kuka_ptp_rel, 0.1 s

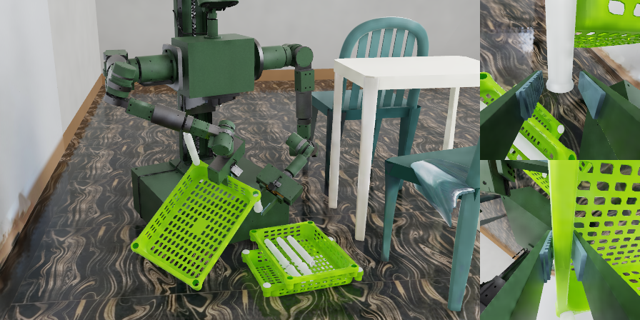R joints -3 75 -20 -78 128 73 23, 346 -119 402, -51 26 -82, 35 -81 -47, 20. L joints -92 -88 134 -110 -35 61 9, 394 -21 297, 17 -83 -53, -83 -41 37, 46. Camera 1907 -905 1111, -83 44 -34, 47 88 0

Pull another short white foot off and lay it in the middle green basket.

R: GRIP(0.0)
L: PTP_REL {A1 0.17, A2 0.08, A3 -0.03, A4 -0.06, A5 -0.04, A6 -0.51, A7 0.37}
L: GRIP(2.4)
